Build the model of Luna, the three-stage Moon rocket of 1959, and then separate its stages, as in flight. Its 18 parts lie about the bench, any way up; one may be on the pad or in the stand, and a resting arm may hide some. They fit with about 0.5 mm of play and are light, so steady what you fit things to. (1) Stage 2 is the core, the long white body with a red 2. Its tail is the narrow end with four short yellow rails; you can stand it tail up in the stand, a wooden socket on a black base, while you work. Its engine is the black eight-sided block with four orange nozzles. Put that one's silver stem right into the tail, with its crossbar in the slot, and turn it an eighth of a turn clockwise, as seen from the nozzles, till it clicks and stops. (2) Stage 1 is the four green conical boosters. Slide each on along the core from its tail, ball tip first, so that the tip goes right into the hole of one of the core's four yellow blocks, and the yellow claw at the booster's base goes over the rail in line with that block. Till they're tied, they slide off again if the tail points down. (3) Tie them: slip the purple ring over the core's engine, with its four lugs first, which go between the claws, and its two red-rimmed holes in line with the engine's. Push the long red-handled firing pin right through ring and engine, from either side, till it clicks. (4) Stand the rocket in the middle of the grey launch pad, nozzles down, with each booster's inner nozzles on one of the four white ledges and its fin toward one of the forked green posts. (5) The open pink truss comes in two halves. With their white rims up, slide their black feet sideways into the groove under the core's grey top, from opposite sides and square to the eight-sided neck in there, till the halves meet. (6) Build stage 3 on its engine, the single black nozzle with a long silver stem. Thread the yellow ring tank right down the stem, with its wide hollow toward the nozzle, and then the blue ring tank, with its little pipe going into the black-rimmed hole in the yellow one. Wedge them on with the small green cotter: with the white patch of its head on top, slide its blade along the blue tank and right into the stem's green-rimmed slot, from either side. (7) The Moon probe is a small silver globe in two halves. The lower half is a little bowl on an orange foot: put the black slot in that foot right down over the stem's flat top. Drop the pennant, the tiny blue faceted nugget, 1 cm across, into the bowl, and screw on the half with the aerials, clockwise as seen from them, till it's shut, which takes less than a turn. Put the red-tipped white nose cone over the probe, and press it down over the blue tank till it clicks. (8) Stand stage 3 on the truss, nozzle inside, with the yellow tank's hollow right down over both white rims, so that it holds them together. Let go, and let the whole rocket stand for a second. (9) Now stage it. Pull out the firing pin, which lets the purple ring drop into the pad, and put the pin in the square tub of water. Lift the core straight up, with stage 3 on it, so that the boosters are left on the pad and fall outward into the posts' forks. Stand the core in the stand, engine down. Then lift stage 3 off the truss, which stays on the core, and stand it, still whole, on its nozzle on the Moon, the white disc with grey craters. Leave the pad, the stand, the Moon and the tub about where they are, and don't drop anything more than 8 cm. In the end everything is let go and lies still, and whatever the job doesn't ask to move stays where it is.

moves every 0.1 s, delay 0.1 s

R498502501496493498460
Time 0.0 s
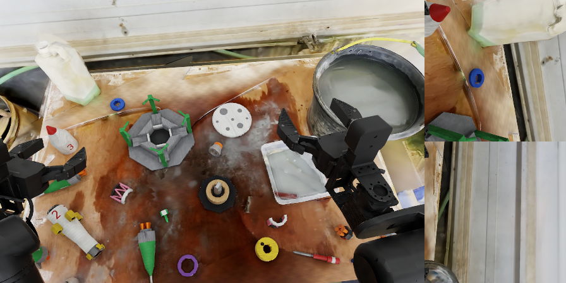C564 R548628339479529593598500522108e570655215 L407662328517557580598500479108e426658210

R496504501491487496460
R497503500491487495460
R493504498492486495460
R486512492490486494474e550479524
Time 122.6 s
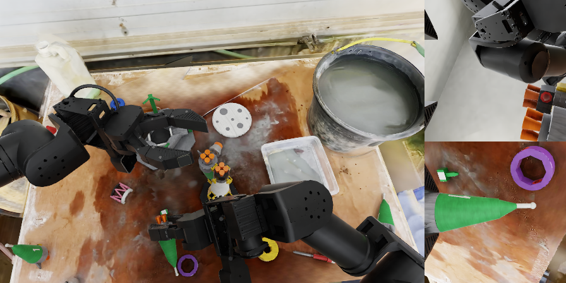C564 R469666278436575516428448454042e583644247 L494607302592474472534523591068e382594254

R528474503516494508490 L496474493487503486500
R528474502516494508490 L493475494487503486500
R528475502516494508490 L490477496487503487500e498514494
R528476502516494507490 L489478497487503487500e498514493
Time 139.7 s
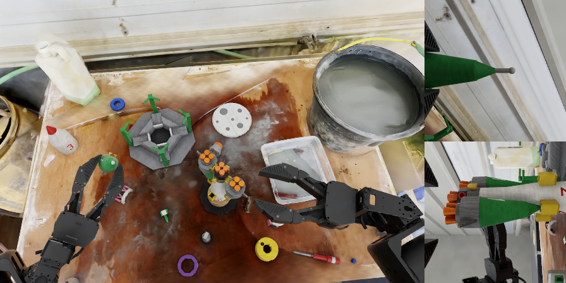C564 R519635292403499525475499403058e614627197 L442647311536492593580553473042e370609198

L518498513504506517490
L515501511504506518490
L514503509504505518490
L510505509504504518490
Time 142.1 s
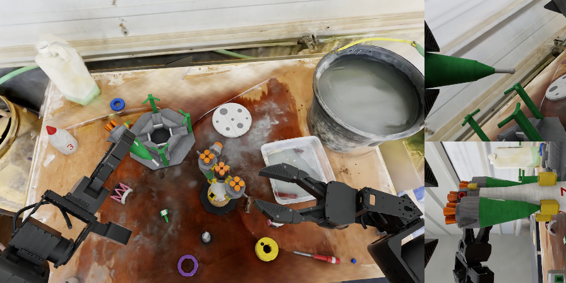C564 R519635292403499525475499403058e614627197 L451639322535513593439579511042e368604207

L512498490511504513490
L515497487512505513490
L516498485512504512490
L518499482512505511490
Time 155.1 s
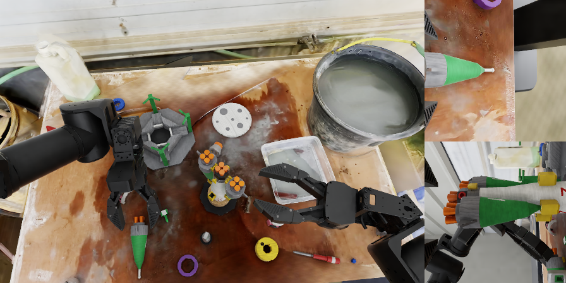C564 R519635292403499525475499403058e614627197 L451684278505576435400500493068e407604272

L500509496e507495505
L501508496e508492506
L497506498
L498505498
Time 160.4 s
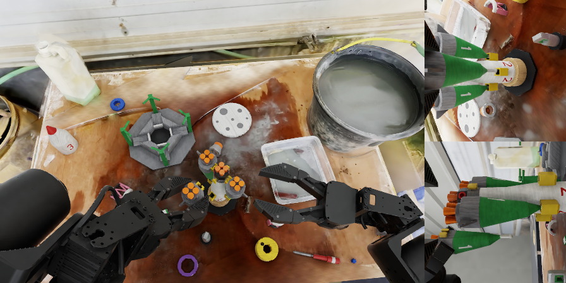C564 R519635292403499525475499403058e614627197 L491634288551570551428501570042e383596255

L506506506
L505505505
L505504504
L505504504
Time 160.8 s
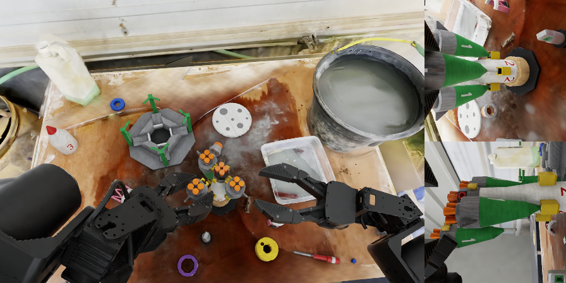C564 R519635292403499525475499403058e614627197 L493635291550570551428501570042e385597257

L504505504
L504505503
L503503501
hold
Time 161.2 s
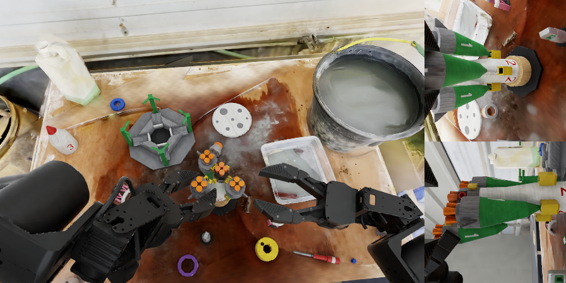C564 R519635292403499525475499403058e614627197 L494637292550570551428501570042e387598259

hold
hold
L503503503501500500490
L506505505
L506505504
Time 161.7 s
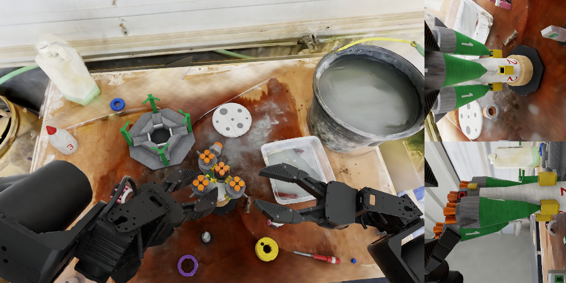C564 R519635292403499525475499403058e614627197 L495637293550569552428500570042e388599259

L504503504
L503503504
L503504503500500501490
L502504502
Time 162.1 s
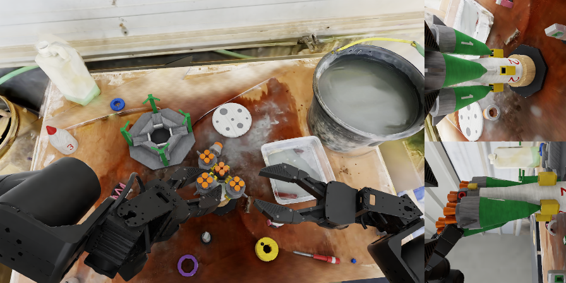C564 R519635292403499525475499403058e614627197 L497639295550570552428500570042e389600261

L501503501
L501503501
L501504501
L500503501
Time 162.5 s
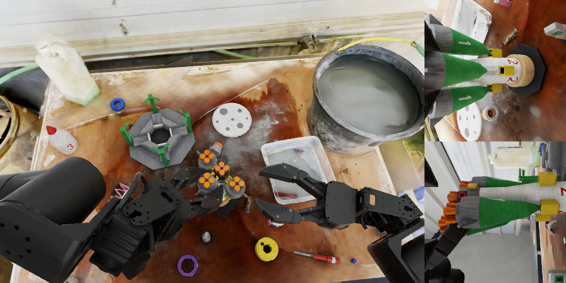C564 R519635292403499525475499403058e614627197 L498640295550570552428499570042e390600261

hold
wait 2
L498499500
L497498499499499498490
L497501500
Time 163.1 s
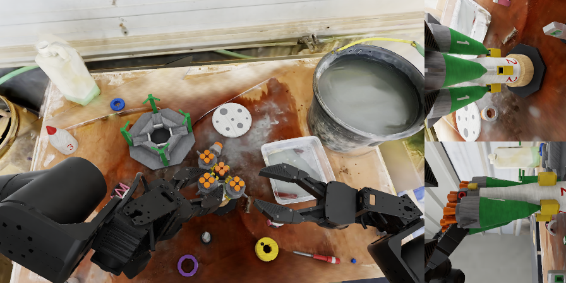C564 R519635292403499525475499403058e614627197 L497641295550570551428500570042e390601261

L499505500
L500504499
L500505499
L499506500
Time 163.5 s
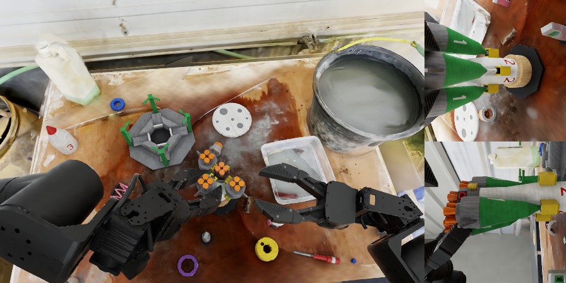C564 R519635292403499525475499403058e614627197 L497642295551569551428501569042e389602260

L499506500
L499505499
L500506499
L500506500
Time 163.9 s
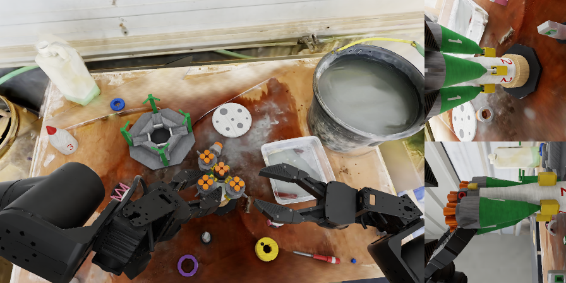C564 R519635292403499525475499403058e614627197 L497644296551569551428501569042e389603259

L500503500
hold
hold
hold
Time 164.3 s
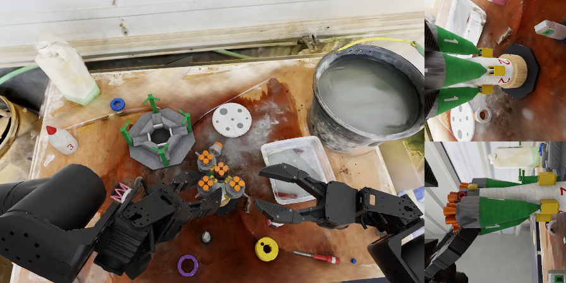C564 R519635292403499525475499403058e614627197 L497645295551569551428501569042e389604259

hold
L499503500
L499505499
L499504499500500500518
L500501499500500500518
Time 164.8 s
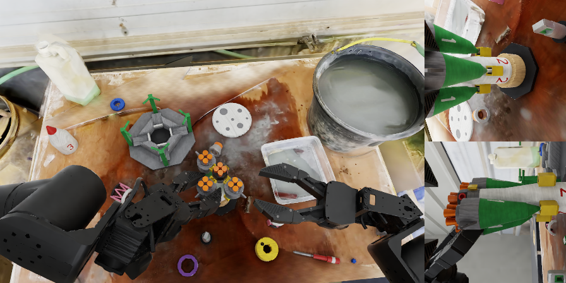C564 R519635292403499525475499403058e614627197 L497647295550569551428501569042e389604258

L500500500500500500516
L500500500500500500507
hold
hold
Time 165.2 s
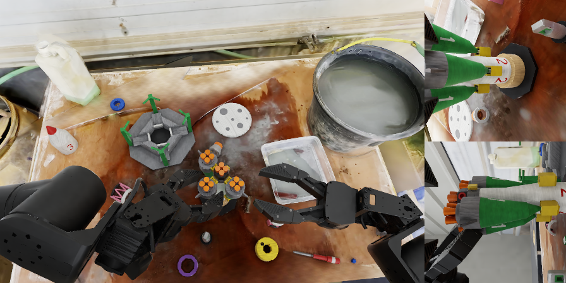C564 R519635292403499525475499403058e614627197 L497647295550569551428501569058e389604258

hold
hold
L497491497
L493482493
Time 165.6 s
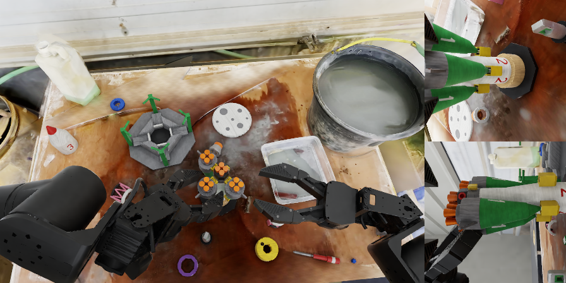C564 R519635292403499525475499403058e614627197 L497647295550570551428502569058e388604258

L491476495
L492476495
L492476495
L492475495
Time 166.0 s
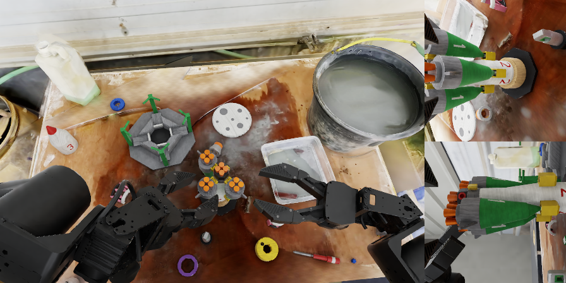C564 R519635292403499525475499403058e614627197 L494639291551570550428502569058e386599257

L495484499
L498493502
L499498501
L500498501
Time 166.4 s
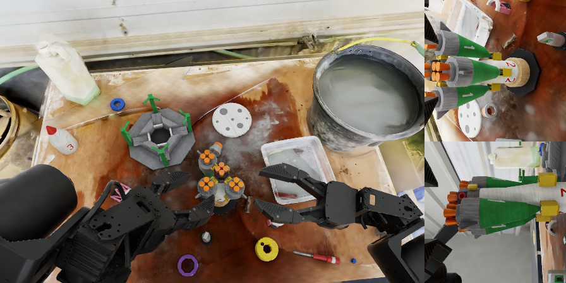C564 R519635292403499525475499403058e614627197 L492634290550570551428502569058e384596256

hold
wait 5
R515504500497507500511
R529507500493514500511
R535511497491517500508
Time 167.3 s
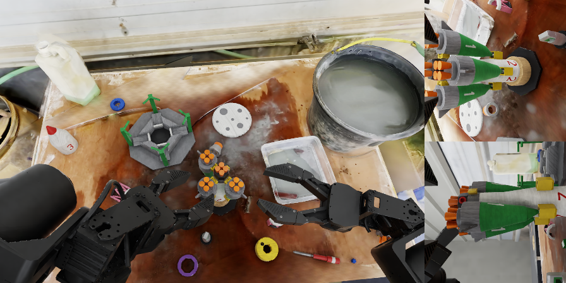C564 R523636292405500531469497405063e613625193 L492633290550569551428501569058e384596256

R536512495491516500500
R525509496494511500500
R525509495494511500500
R531510494493513500500
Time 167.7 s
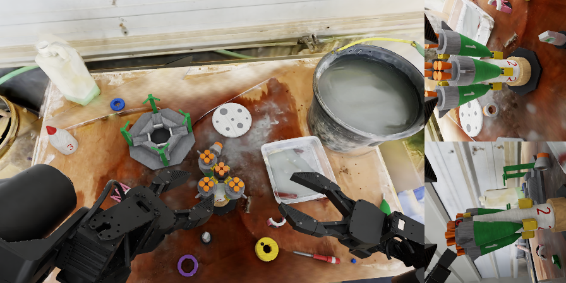C564 R535639291413504549451487414068e610619179 L492633290550569551428501569058e384596257

R527511494494511500500
R527511494494512500500
R531511493494514500500
R527510493494511500500
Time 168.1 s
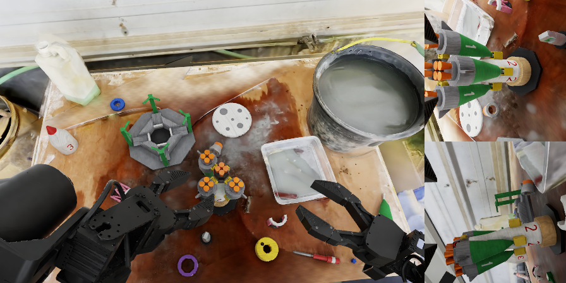C564 R546644290423509563437481425068e604614168 L492633290550569551428501569058e384596257

R527510493494511500500
R531512493494514500500
R526512493494512500500
R526511492494511500500e491482486
